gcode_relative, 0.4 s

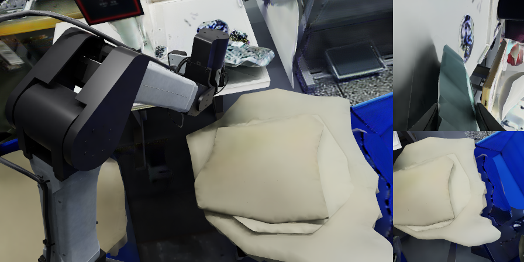R 278 -270 322, 48 2 -88, 2 -100 -1, 98. L 540 103 62, 89 7 -45, 44 10 89, 31. Camera 58 -3 568, 45 18 -88, 20 -98 -10

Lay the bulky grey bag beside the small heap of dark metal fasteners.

T2 G91 G1 X-5.1 Y0.2 Z-2.6 A-0.3 B-0.1 C0.0 S59.7
